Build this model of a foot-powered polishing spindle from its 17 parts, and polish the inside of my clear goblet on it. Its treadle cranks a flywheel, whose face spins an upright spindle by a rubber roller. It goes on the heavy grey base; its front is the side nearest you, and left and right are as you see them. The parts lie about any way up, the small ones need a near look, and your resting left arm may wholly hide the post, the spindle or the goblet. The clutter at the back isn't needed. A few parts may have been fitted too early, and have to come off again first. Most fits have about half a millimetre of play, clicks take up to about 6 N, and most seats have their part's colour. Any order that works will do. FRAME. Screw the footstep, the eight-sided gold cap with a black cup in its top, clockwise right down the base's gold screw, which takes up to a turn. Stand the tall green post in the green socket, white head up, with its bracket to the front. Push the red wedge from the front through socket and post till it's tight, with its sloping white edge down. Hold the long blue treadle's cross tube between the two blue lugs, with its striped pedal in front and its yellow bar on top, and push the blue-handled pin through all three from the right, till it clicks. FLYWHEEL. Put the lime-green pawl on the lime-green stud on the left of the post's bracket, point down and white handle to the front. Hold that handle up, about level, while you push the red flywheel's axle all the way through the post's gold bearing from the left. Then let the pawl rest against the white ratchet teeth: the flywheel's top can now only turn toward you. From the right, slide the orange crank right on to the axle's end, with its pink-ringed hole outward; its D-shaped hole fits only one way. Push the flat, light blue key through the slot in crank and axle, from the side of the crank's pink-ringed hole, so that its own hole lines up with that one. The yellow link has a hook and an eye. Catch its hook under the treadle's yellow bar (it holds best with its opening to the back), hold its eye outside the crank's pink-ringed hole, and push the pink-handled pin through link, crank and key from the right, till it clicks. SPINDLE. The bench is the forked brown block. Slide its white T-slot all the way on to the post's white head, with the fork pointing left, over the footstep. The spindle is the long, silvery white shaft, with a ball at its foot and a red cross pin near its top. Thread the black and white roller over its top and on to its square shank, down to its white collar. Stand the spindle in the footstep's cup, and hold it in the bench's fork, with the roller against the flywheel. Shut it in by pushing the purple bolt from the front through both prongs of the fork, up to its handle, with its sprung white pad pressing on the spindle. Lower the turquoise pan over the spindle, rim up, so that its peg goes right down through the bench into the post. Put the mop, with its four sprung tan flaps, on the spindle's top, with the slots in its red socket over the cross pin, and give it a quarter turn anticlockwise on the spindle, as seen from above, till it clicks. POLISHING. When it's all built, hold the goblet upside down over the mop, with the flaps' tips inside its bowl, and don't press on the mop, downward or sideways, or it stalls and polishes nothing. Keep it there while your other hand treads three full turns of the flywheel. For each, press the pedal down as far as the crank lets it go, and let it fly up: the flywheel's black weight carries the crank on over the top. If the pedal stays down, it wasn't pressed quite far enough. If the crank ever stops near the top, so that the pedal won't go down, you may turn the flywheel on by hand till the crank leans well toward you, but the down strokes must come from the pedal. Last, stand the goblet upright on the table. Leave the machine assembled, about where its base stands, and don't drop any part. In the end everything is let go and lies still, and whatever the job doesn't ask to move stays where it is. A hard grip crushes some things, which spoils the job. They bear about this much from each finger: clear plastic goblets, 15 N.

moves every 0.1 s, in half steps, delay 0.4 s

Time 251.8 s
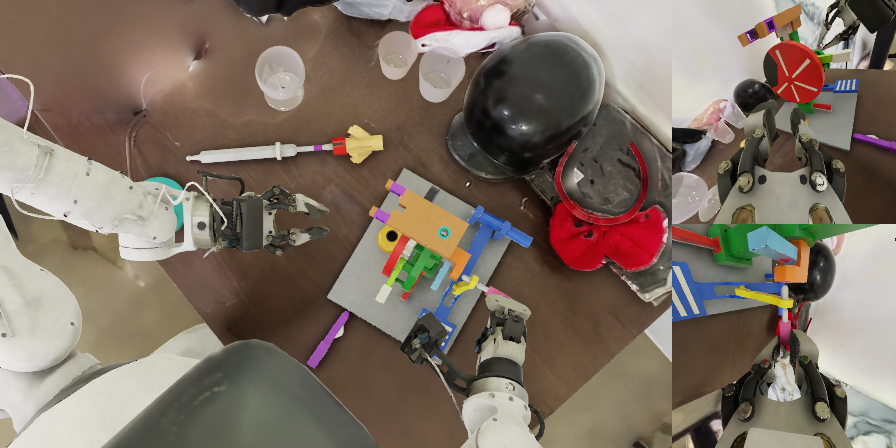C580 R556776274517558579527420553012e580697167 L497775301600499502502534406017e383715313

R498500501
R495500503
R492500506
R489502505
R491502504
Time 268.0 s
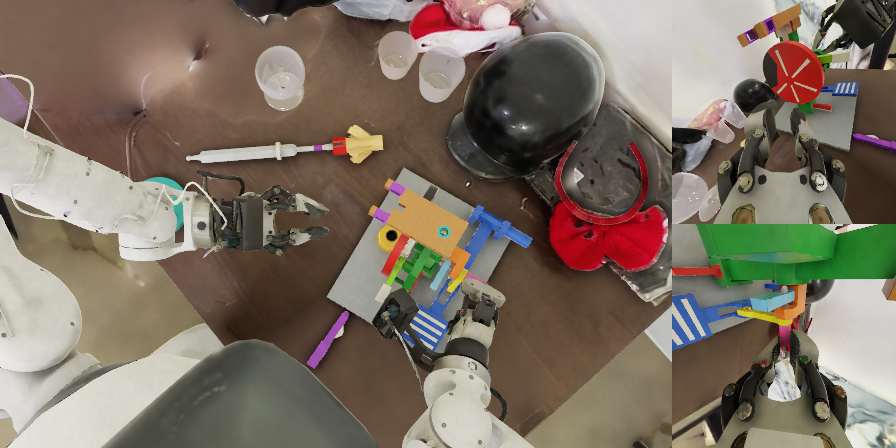C580 R549777279526559576531420551012e579700182 L497775301600499502502534406017e383715313

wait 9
R496498501500498500514
R496498501500498500510
R497498499500498500507
R503500498
R503500498
hold
hold
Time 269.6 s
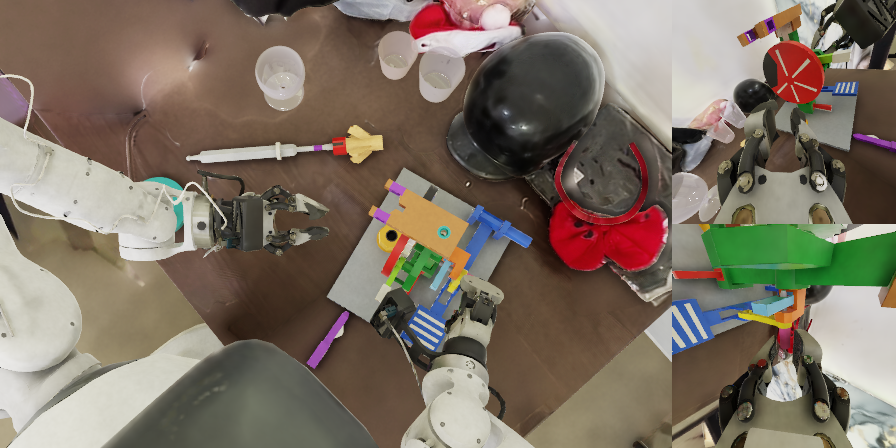C580 R548777280525559577530420552021e579700182 L497775301600499502502534406017e383716313

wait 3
Le481512482
Le461526463
L498502504e455532451
L495504503e455534446
L493508497e456536441
L490516492502504506500e455540432
L490516492502504506500e453546418
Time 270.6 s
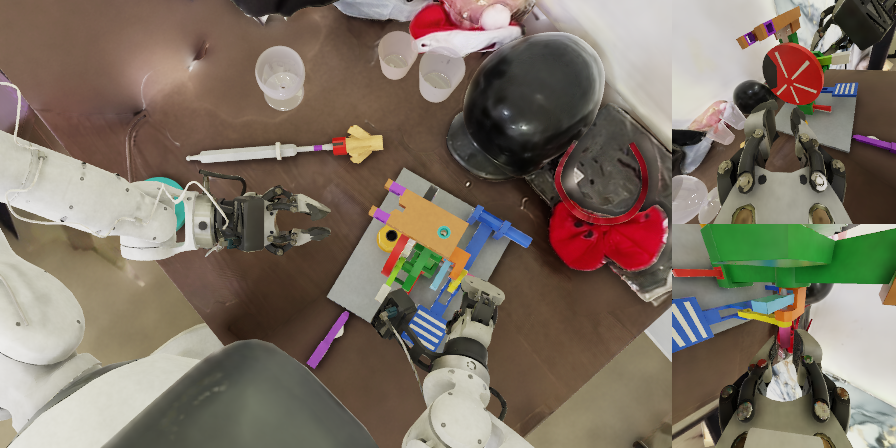C580 R548777279526559577530420552021e579700182 L497774301600498502502534406017e379718310

L489514498e450554403
L487514502502500506500e448562386
L483518507503500508500e446568368
L479520512504498509500e447574351
L474522515504496509500e448580335
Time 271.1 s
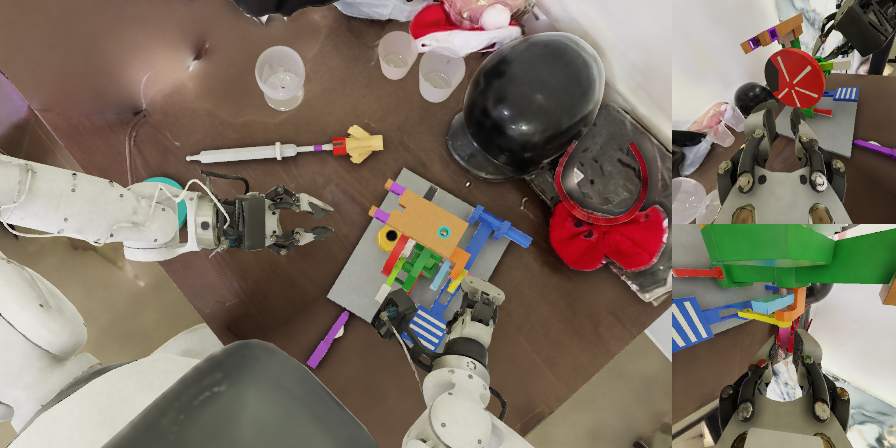C580 R548777279526559577530420552021e579700182 L498773300600496502503533406017e374724302

L468526521505494511500e452582319
L463532527506494513500e457586305
L457536533507492514500e463588292
L452542539508490519500e472588281
L446548545509488521500e475578289
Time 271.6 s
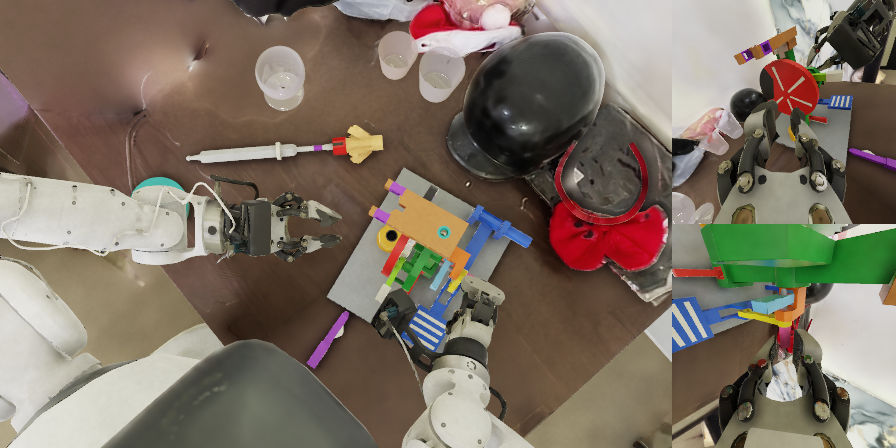C580 R548777279526559577530420552021e579700182 L502771297600493498501531405017e373730296

L439554550508486523500e476564305
L436560555508484526500e475550325
L431566555508484526500e475538344
L429568556507484529500e476526362
L428570555507484529500
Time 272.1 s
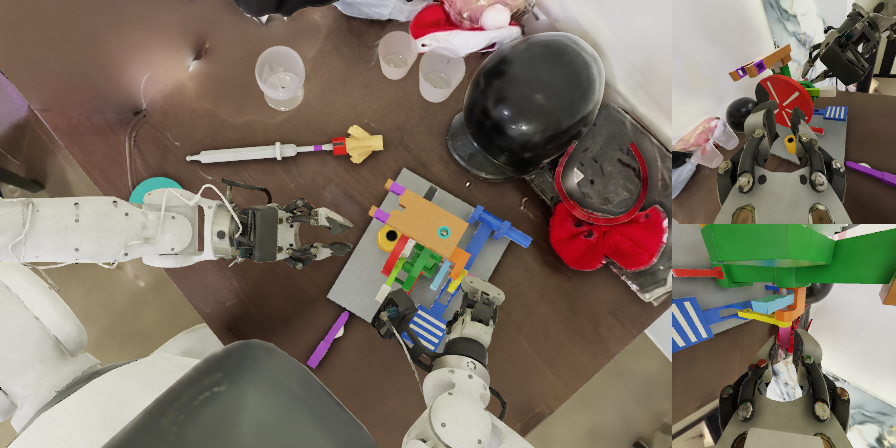C580 R548777279526559577530420552021e579700182 L505767294599488495499531405017e372738286

L431568551506484527500
L444556535505490523500e482508416
L454546525506492520500e489512418
L450548533506490520500
L447552533504490521500
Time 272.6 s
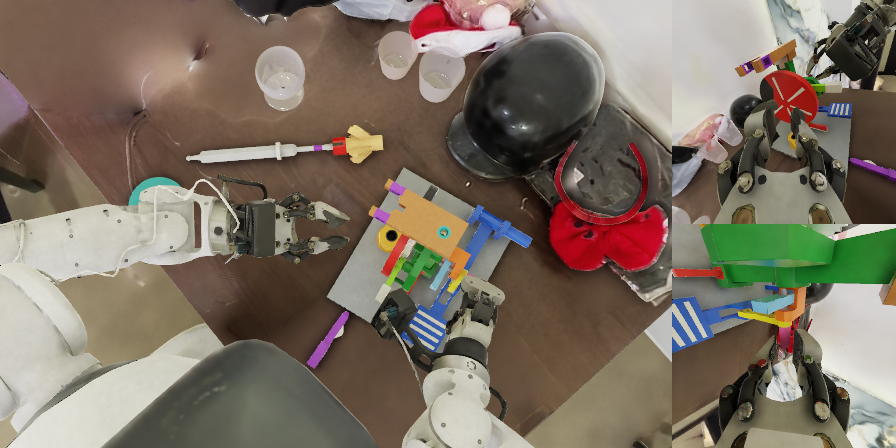C580 R548777279526559577530420552021e579700182 L503768297599490498501531405017e371743274

L446554531504492521500
L458542520504494517500
L469526518502494511500
L478514514502496506500
L487508509
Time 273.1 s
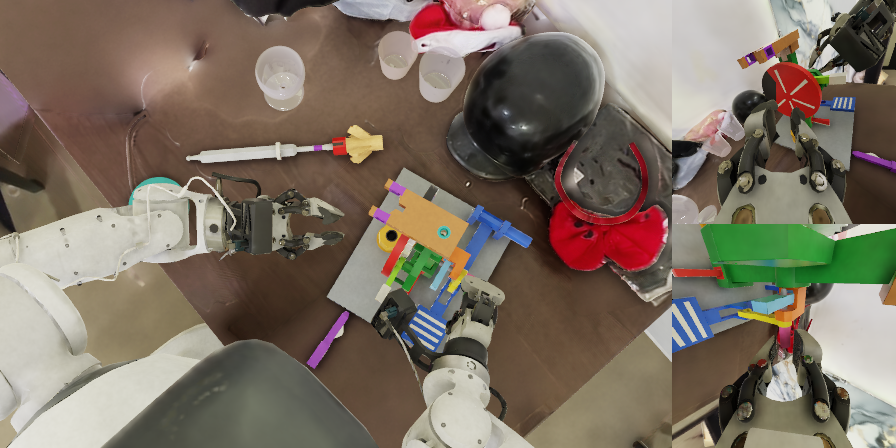C580 R548777279526559577530420552021e579700182 L501771298600493499501533406017e371745268

L493506504
L497504502
hold
hold
L493524522503492512513
